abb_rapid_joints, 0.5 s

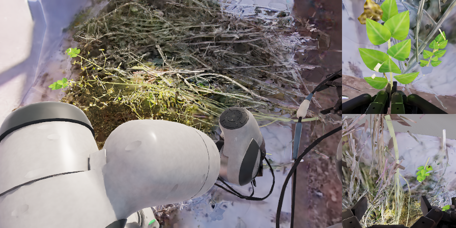R joints -9 15 -21 -108 32 97 41, 509 -357 249, -7 56 -82, -99 -12 0, 88. L joints -22 2 -34 -148 -51 162 -108, 280 -197 149, -2 -40 -92, 99 13 -8, 5. Camera 65 -4 915, 42 19 -89, 22 -97 -11
T_ROB_R: MoveAbsJ [-9.4,14.8,-20.7,-108.2,32.2,97.2,40.6], vmax, fine, tool0;
T_ROB_R: g_MoveTo 87.8;
T_ROB_L: MoveAbsJ [-22.3,1.5,-33.7,-148.2,-50.6,162.3,-107.8], vmax, fine, tool0;
T_ROB_L: g_MoveTo 5.1;

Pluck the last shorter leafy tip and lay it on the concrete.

T_ROB_R: MoveAbsJ [-9.5,14.6,-20.7,-108.1,32.1,97.0,40.8], vmax, fine, tool0;
T_ROB_R: g_MoveTo 89.0;
T_ROB_L: MoveAbsJ [-22.6,26.6,-38.2,-140.2,-55.7,181.6,-98.3], vmax, fine, tool0;
T_ROB_L: g_MoveTo 5.0;
